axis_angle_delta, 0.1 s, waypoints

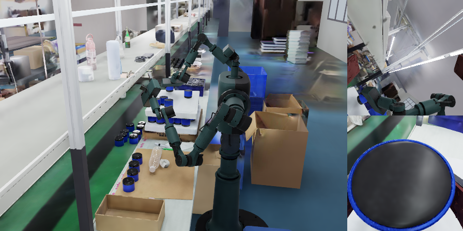R 447 -551 251, 29 -80 -53, -94 -34 0, 59. L 506 -27 423, 39 -79 48, -50 25 83, 83. Camera 86 1829 897, 13 -93 -34, -99 -14 0

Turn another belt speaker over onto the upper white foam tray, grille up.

right position: 0.0 0.0 -0.1; rotation: -0.28 0.73 -0.63 0.1; gripper: 4.4
left rotation: 0.50 -0.83 -0.23 0.5; gripper: 8.4
